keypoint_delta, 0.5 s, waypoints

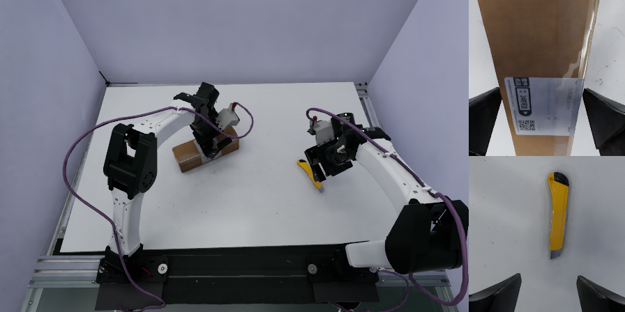R 282 745 381, -15 94 30, 89 0 45, 61. L -91 800 523, 29 94 18, 46 3 -89, 94. Camera 854, 0 86 51, 100 0 0

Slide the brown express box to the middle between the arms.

R500500500496500498504500502 L494518499486498520516505464
